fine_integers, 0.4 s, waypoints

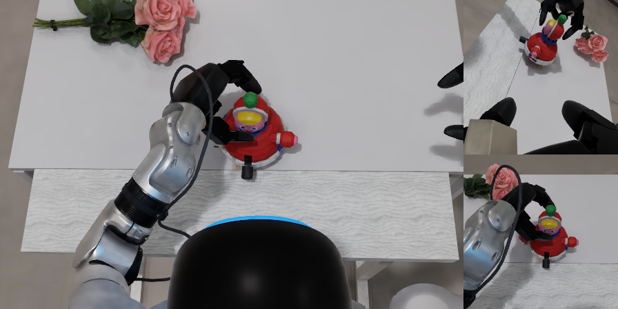R 299 -251 202, 13 83 -55, 89 14 43, 49, tips -12 47 129, -16 105 126, -48 36 55. L 334 10 134, -12 -80 -59, 99 -15 0, 63, tips 24 47 125, 22 120 131, 51 47 52. Camera -1 2 845, 35 5 -93, -1 -100 -6
29944,-25094,20217,-13783,-20359,-12063,4904,-1195,4716,12860,-1643,10525,12577,-4752,3641,5529,33409,1013,13431,18016,15436,-9172,6327,2384,4670,12533,2244,12018,13104,5144,4680,5207

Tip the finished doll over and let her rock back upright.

29940,-25060,20251,-13766,-20384,-12059,5444,-1178,4791,12858,-1598,10354,12560,-4752,3641,5526,33430,1008,13506,17977,15577,-9176,2362,2180,5414,12543,2113,11364,13080,5143,4681,5200
